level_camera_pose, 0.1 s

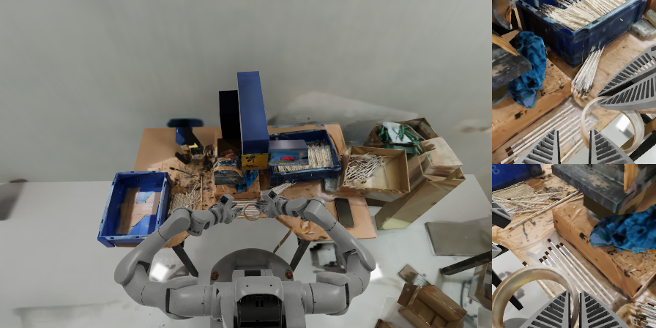R 51 1290 627, -53 74 41, 61 0 79, 9. L -45 1243 594, 43 72 54, 79 -2 -62, 32. Camera 1445, 0 83 56, 100 0 0
R513822407447574541561500579009 L489811399543572554579498438032

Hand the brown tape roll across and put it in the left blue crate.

R510822407446574541561500580005 L489809401544572554578499438034
